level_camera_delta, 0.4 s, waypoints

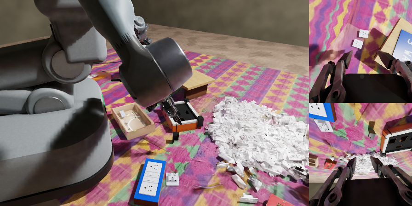R 103 496 696, 53 85 5, -6 -3 100, 44. L -29 496 1427, 25 88 40, 92 -9 -39, 73. Camera 663, 0 51 86, 100 0 0

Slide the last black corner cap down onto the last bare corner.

R484518529498510510501 L511532549512508501501
